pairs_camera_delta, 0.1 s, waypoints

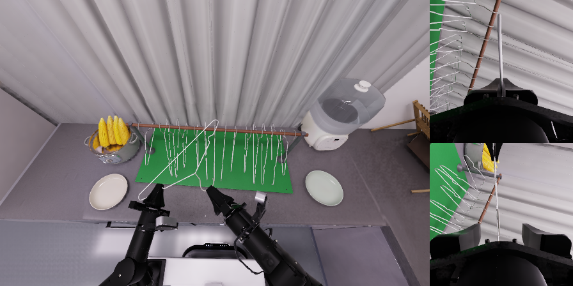R 1 147 421, -63 -53 57, -30 -52 -80, 60. L -193 155 508, 13 -84 52, -36 -53 -77, 2. Camera 865, 0 -53 -85

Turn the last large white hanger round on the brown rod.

R: position x=+8 y=+11 z=+4 rotation rx=-0.7 ry=+2.3 rz=-1.1 grip=+1 | L: position x=-19 y=+11 z=+10 rotation rx=-2.7 ry=-0.7 rz=-3.5 grip=-2
